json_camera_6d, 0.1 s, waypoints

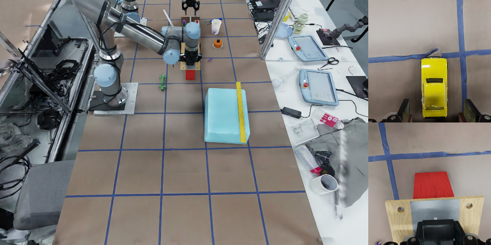R 39 -386 1231, -1 23 97, -100 -2 -1, 40. L 53 -891 1559, 1 49 87, 100 4 -4, 70. Camera 997, -1 -49 -87
{"right": {"position": [0.039, -0.386, 1.231], "rotation": [-0.022, 0.973, -0.229, -1.000, -0.024, -0.006], "gripper": 0.040}, "left": {"position": [0.053, -0.891, 1.559], "rotation": [0.056, -0.871, 0.489, 0.998, 0.044, -0.036], "gripper": 0.070}}

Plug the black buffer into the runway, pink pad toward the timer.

{"right": {"position": [0.040, -0.382, 1.240], "rotation": [-0.006, 0.977, -0.212, -1.000, -0.006, 0.000], "gripper": 0.000}, "left": {"position": [0.053, -0.890, 1.559], "rotation": [0.055, -0.871, 0.489, 0.998, 0.044, -0.034], "gripper": 0.070}}
